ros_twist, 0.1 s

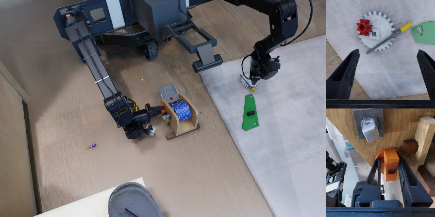R 231 -96 75, 0 99 -15, -6 -15 -99, 24. L 254 394 122, -8 31 -95, 80 -55 -24, 79. Camera 806 -337 1129, -47 20 -86, 39 92 0

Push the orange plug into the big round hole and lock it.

right_twist: {linear: {x: 0.000, y: 0.000, z: 0.000}, angular: {x: 0.00, y: 0.00, z: 0.00}}
right_gripper: {position: 0.037}
left_twist: {linear: {x: -0.023, y: 0.017, z: -0.030}, angular: {x: -0.23, y: 0.23, z: -0.90}}
left_gripper: {position: 0.048}
